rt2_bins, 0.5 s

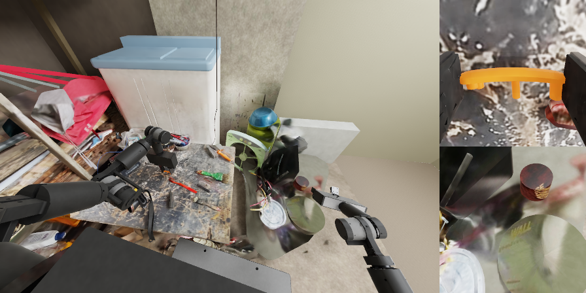R 628 -392 73, 75 1 -66, -3 -100 -4, 86. L 559 463 33, 0 1 -100, 0 -100 -1, 49. Base. Head 16 44. Camera 147 21 745, 69 19 -70, 27 -96 0

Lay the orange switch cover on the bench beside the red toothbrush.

0 128 128 128 128 128 128 0 131 129 116 127 127 128 49 128 128 128 128 128
